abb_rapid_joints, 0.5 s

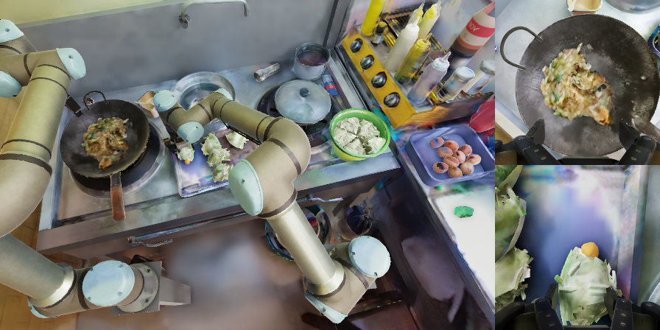R joints 127 -42 66 -114 -91 22, 534 200 41, 0 0 -100, -27 96 0, 57. L joints 94 -76 82 -96 -90 -135, 577 549 291, 0 -1 -100, -64 -77 0, 87. Camera -105 -26 1051, 47 -3 -88, -9 -100 -2
T_ROB_R: MoveAbsJ [127.1,-42.4,66.5,-114.4,-90.7,22.2], vmax, fine, tool0;
T_ROB_R: g_MoveTo 56.9;
T_ROB_L: MoveAbsJ [94.4,-76.4,81.9,-95.9,-90.1,-135.3], vmax, fine, tool0;
T_ROB_L: g_MoveTo 86.8;

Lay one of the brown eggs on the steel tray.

T_ROB_R: MoveAbsJ [126.6,-48.7,63.6,-105.4,-90.9,20.0], vmax, fine, tool0;
T_ROB_R: g_MoveTo 63.7;
T_ROB_L: g_MoveTo 87.4;
